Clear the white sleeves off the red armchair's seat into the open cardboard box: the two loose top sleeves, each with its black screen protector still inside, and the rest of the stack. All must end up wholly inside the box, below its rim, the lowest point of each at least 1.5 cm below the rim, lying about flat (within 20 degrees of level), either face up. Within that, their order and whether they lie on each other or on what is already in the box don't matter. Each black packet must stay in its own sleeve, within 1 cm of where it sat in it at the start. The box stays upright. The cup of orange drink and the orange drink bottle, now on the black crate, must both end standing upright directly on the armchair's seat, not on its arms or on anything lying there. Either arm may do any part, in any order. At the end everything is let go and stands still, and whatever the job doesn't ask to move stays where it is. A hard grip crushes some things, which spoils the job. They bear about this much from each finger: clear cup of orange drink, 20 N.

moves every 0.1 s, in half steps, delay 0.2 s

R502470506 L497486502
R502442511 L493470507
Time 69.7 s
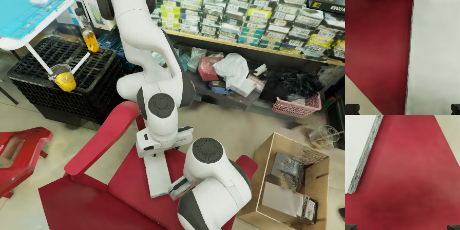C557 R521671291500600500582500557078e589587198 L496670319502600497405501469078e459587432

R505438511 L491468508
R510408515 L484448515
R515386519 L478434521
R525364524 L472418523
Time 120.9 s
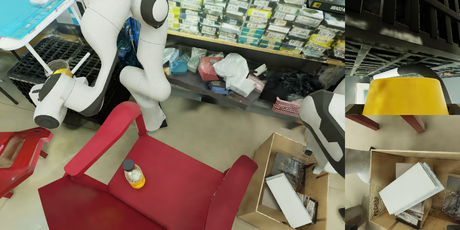C557 R619653303491589455533545583078e576580222 L388645392477530593403500476065e475582419

L576414437496508498500
L574414438496508498500
L567420442496508498500
L562428448496508498500
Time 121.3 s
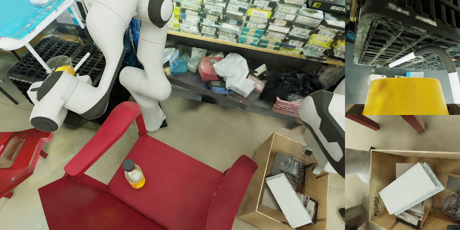C557 R619653303491589455533545583078e576580222 L399633383480530594402499480065e477582420

L541450464498506497500
L522470479
L510486489
L504494495
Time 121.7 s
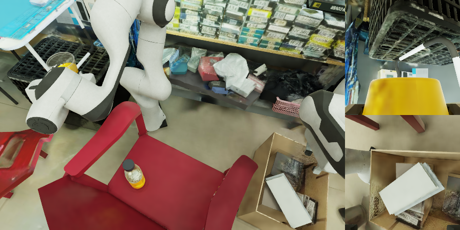C557 R619653303491589455533545583078e576580222 L406625377482531593402499481065e477582419

L504494495
L504494495
L504494495
L501496494
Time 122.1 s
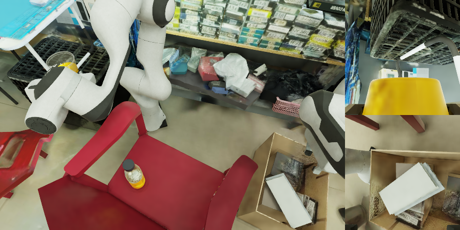C557 R619653303491589455533545583078e576580222 L406625377483531594402500482065e477582419

hold
hold
hold
hold
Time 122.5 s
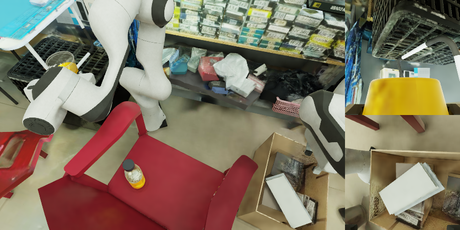C557 R619653303491589455533545583078e576580222 L406624376484531594401501483065e476582418

hold
hold
L508496478499490503500e500500500
L528484418498466504500e498498494
L569468334496430505500e497496485
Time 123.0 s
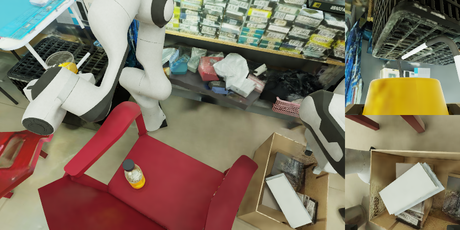C557 R619653303491589455533545583078e576580222 L406624376484531594402501483065e476582418

L634454254496392505500e501494476
L619464300498410504500e502496477
L676464289498396501500e506496477
L725468303502386499500e509496480
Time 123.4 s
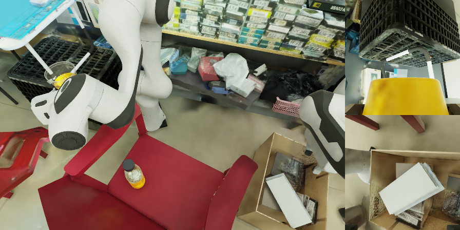C557 R619653303491589455533545583078e576580222 L421618350448531579416498445065e476581416

L677478353501412497500e509498485
L718478374503406498500e509498487
L713484406503412498500e509500492
L680488429503426498500e508500495
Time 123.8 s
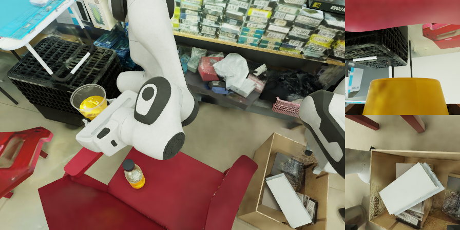C557 R619653303491589455533545583078e576580222 L452614326416531544453498412065e476581414

L618492458504452500500e507500496
L550498475502476499500
L506502480502492499500
L490504480
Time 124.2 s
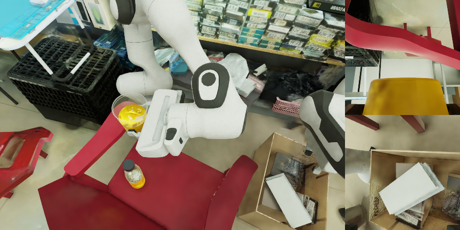C557 R619653303491589455533545583078e576580222 L475612320406530517482499402065e477581414

L491502482
L492500484
L492498488
L496498493
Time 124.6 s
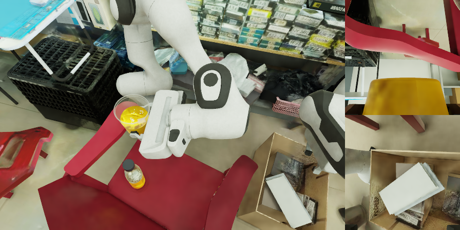C557 R619653303491589455533545583078e575580222 L475613318407531517482500402065e477581413

L498496497
L502496499
hold
hold
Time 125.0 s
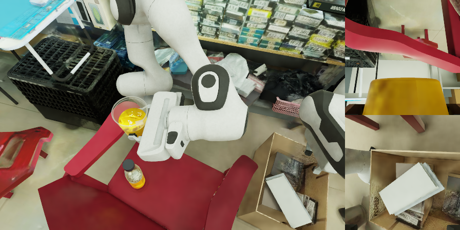C557 R619653303491589455533545583078e575580222 L474613317407532517483500402065e477581413

hold
hold
hold
hold
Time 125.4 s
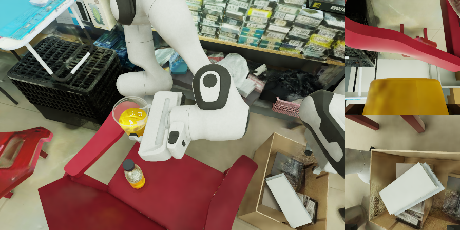C557 R619653303491589455533545583078e575580222 L474613317406531516483500401065e478581413

hold
L515520505500490500500
L533540507500478500500
L547560510500468500500
L555572519500464500500
L556576524500462500500
L553578527497464499500
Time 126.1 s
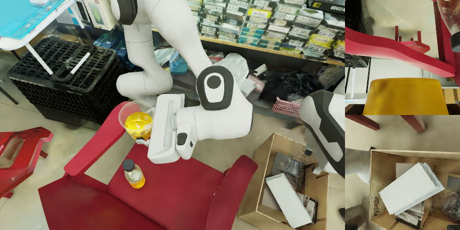C557 R619653303491589455533545583078e575580222 L480618315405530505496501400065e477581414

L548582526496464498500
L547584525495466496500
L539588520494468494500
L534592516494470494500
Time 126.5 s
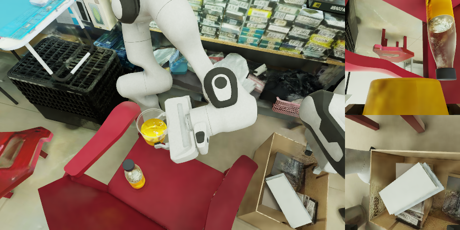C557 R619653303491589455533545583078e575580222 L489628316405529486516503401065e476582418

L528594513494472494500
L524594508495472496500
L519594504493472497500
L516592499493472497500
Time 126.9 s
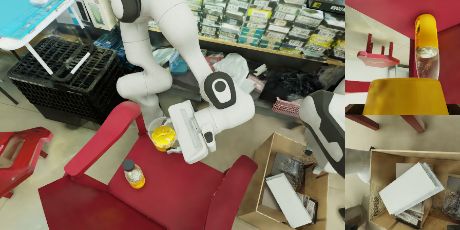C557 R619653303491589455533545583078e575580222 L495641316409531471531503405065e475582419

L514594496493474497500
L512596492493476497500
L511598491494478499500
L511600491494480499500
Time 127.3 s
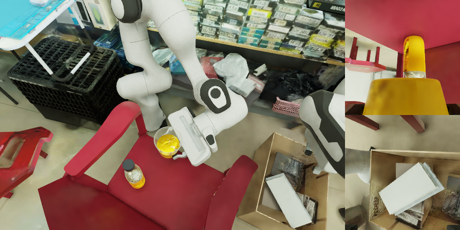C557 R619653303491589455533545583078e575580222 L498653314415532458545503411065e475582418

L510596494494482499500
L508588497495486496500
L504572500495490496500
L503560501495496496500
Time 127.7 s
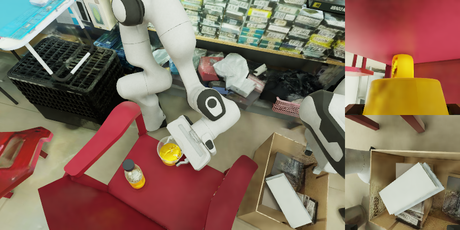C557 R619653303491589455533545583078e575580222 L500666312420531449554503416065e477581413

L501550502493498497500
L500544504493500497500
L499536506494500494500
L496534505494502494500
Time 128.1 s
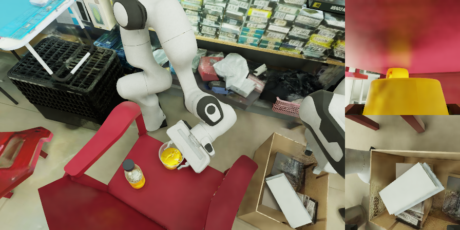C557 R619653303491589455533545583078e575580222 L501672311421531446557503418065e479580408

L496530505494502494500
L494530506495502496500
L494532506495502496500
L494532506495502496500
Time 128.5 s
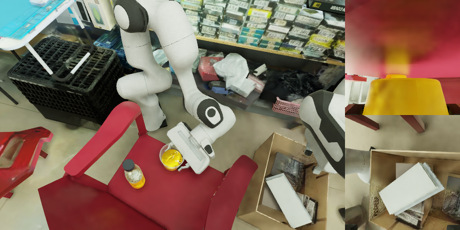C557 R619653303491589455533545583078e575580222 L501675311422531446557503418065e480580405

L494526506495502496500
L494520506495502496500
L494514506493502497500
L494512506493502497500
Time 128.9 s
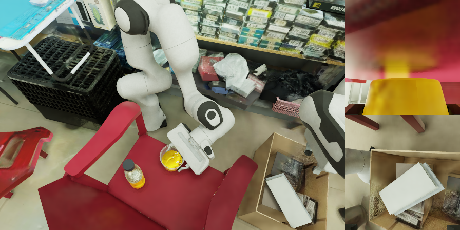C557 R619653303491589455533545583078e575580222 L501678311422531446558503418065e481580404

L494510506493502497500
L494510506495502496500
L496506505
L497504502
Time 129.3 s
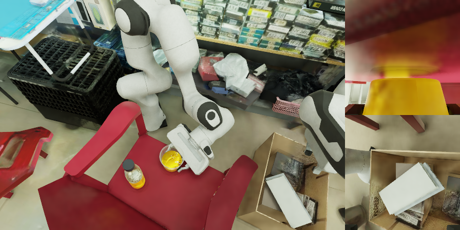C557 R619653303491589455533545583078e575580222 L501679312422531446557501418065e481580403

hold
hold
hold
hold
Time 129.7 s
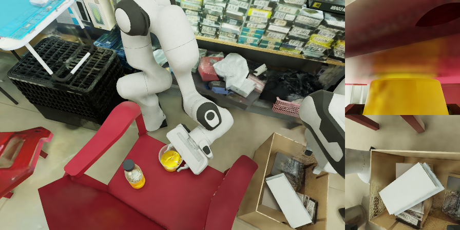C557 R619653303491589455533545583078e575580222 L500679312422531446557500418065e481580403

L500498500500500500514
L500498500500500500513
L500498500500500500509
hold
hold
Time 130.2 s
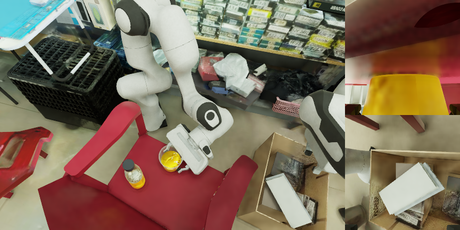C557 R619653303491589455533545583078e575580222 L500679312422531446557500418077e481580403

hold
L514492510
L527486520
L541478531
L552474540
L554468544
L553464542
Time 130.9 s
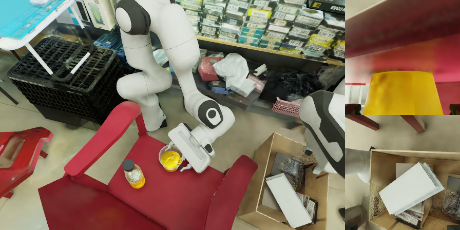C557 R619653303491589455533545583078e575580222 L504678314423531444558498419077e481580405

L544446536505504504500
L538430533507504503500
L529420527507504503500
L523414525507504503500
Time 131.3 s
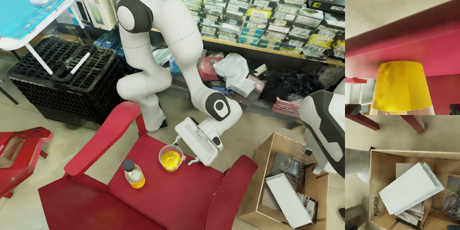C557 R619653303491589455533545583078e575580222 L511672318423530444558497419077e480581408

L514438522507504503500
L507462519507504503500
L504484517508504502500
L501496513508504502500
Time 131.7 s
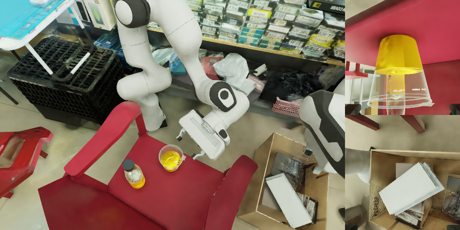C557 R619653303491589455533545583078e575580222 L513662320423530444558496419077e477581414

L501500513508504502500
L503500512508504502500
L505498511507504503500
L504498507
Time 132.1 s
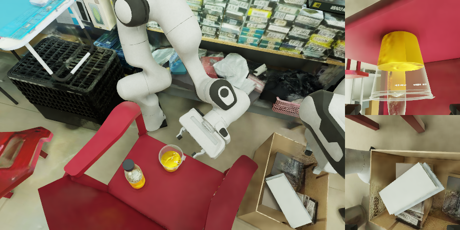C557 R619653303491589455533545583078e575580222 L513661320422531445557498418077e477581415

L504498502
hold
L502504499
L502504499
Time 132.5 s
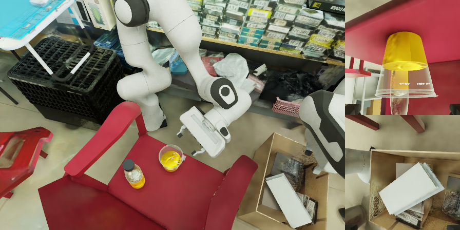C557 R619653303491589455533545583078e575580222 L513661322422531446557500418077e477581415

L502504499
hold
hold
hold
hold
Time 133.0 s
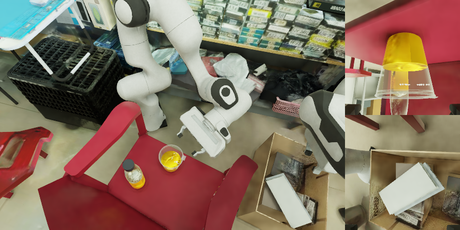C557 R619653303491589455533545583078e575580222 L514661321421531446556501417077e477581414

hold
hold
hold
hold
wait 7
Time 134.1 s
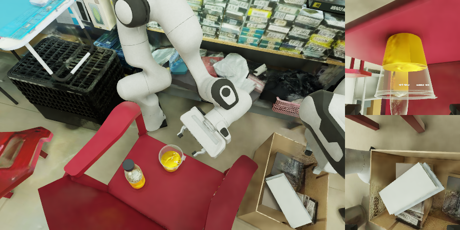C557 R619653303491589455533545583078e575580222 L514661321421531447556500417077e477581414

hold
hold
hold
hold
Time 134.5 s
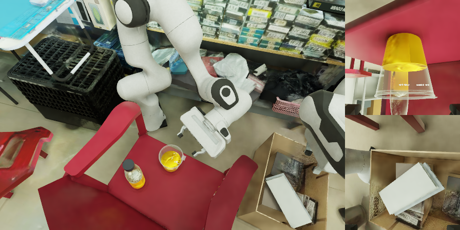C557 R619653303491589455533545583078e575580222 L514661321421531447556500417077e477581414

done
